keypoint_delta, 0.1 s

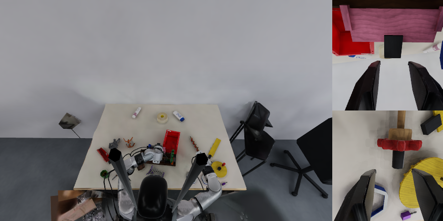R 295 998 345, 28 93 25, 86 -36 38, 38. L -48 900 440, -2 71 70, -99 -12 9, 33. Camera 1061, 1 76 65, 100 -1 0

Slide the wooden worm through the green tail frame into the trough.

R504499503503500499511495498 L500500500495499500504500499
